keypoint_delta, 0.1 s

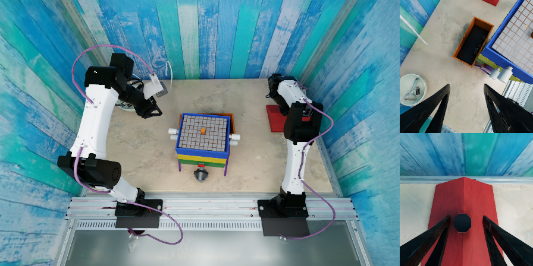R 460 772 565, 71 71 -3, -2 -2 -100, 51. L -180 558 432, 44 86 25, 47 1 -88, 59. Camera 852, -2 87 49, 100 2 0

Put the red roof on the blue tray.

R500508502499500510499503501 L500500500498500504503500496
